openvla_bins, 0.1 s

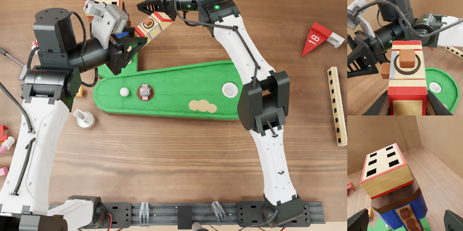R -76 -312 795, -97 -10 23, 21 -80 56, 69. L -78 -173 653, 77 -43 47, 61 71 -36, 31. Camera 907, -1 -28 -96

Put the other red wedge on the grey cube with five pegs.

128 128 128 128 127 128 180 123 119 128 127 121 116 49
